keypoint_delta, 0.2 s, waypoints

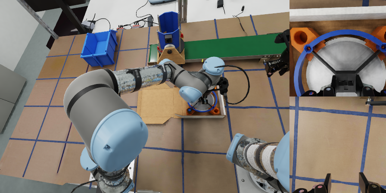R 457 681 378, 0 100 0, 100 0 3, 47. L 150 814 344, 0 100 0, -7 0 -100, 32. Camera 859, -20 89 42, 98 22 0

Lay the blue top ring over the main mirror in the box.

R500500500495500500504500500 L500501500498500484499501514
